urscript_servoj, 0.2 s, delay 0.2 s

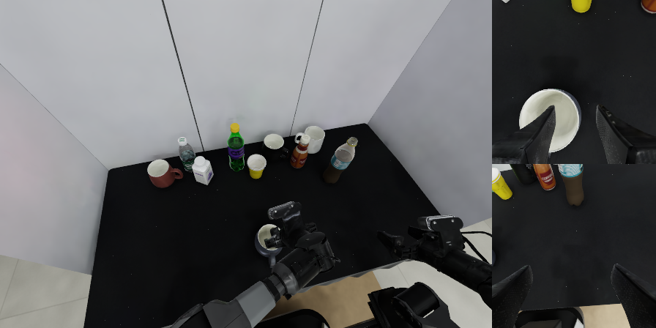R joints 13 27 -37 -7 62 19, 154 -299 195, 69 3 -72, -7 -99 -12, 90. L joints -69 107 -87 35 68 -86, 256 -26 121, 51 4 -86, 10 -99 1, 45. Camera 85 127 758, 55 -13 -82, -23 -97 0
servoj([0.2234, 0.4703, -0.6533, -0.1175, 1.0744, 0.3295]) # right
rq_move(25) # right
servoj([-1.1976, 1.8662, -1.5204, 0.6030, 1.1911, -1.4924]) # left
rq_move(139) # left

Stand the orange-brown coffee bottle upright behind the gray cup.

servoj([0.4634, 0.8279, -0.8156, -0.3674, 1.0792, 0.7145]) # right
rq_move(37) # right
servoj([-1.1300, 1.7211, -1.4241, 0.5131, 1.1557, -1.2833]) # left
rq_move(138) # left
